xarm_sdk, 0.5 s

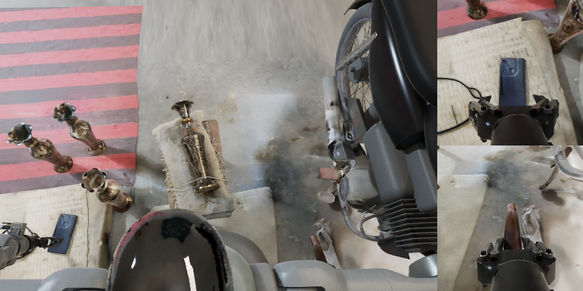R 64 -494 158, 56 5 -83, 12 -99 3, 40. L 204 620 190, 22 -3 -98, -12 -99 0, 96. Camera 43 -43 1472, 40 -3 -92, -3 -100 1
right.set_servo_cartesian([64.4, -493.7, 157.9, 178.2, -34.0, 8.1])
right.set_gripper_position(355)
left.set_servo_cartesian([203.9, 619.6, 190.1, 180.0, -12.6, -6.9])
left.set_gripper_position(844)

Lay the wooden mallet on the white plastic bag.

right.set_servo_cartesian([56.4, -534.8, 125.8, 179.4, -41.8, 2.1])
right.set_gripper_position(0)
left.set_servo_cartesian([203.7, 619.6, 190.0, 180.0, -12.6, -6.9])
left.set_gripper_position(849)
